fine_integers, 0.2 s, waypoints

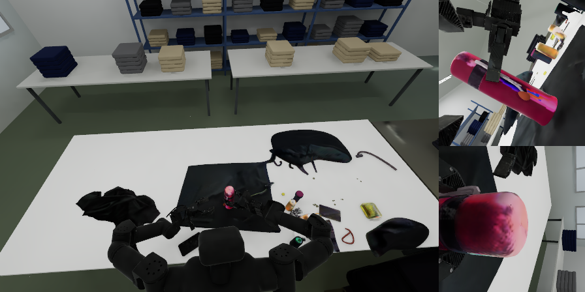R 490 -72 171, 55 76 -35, 81 -59 0, 67. L 431 22 201, 36 -93 -7, 81 35 -47, 107. Camera -72 -8 1350, 65 -2 -76, -6 -100 -2
49024,-7205,17056,-19817,-10085,-13815,6666,43108,2160,20127,6288,16956,-12542,10705

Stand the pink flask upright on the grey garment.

49124,-6158,15564,-19234,-10577,-13468,4322,45731,-61,19730,8298,14077,-12865,10762
